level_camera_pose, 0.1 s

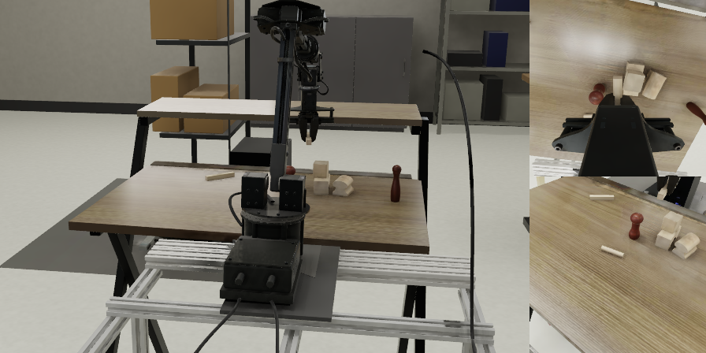R 88 285 1353, 1 100 6, 100 -1 -1, 9. Camera 402, 0 26 96, 100 0 0
R522571588501600506600499499009

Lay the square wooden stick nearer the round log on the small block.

R529577590499600504600501498000
